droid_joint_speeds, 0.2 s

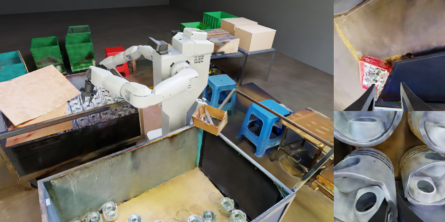R joints -62 -76 96 38 9 41 50, 405 -907 319, 0 -9 -100, 99 12 -1, 10. L joints 98 32 -92 -94 -7 46 83, 654 28 652, 34 5 -94, -90 30 -31, 31. Torso joints -592. Base. Camera 646 1367 1428, -32 -76 -56, -92 39 0

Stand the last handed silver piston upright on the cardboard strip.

[0.45, 0.20, -0.53, -0.25, 0.12, 0.05, -0.17, 1.00, 0.00, 0.00, 0.00, 0.00, 0.00, 0.00, 0.00, 0.65, 0.000, 0.000, 0.000, 0.00]
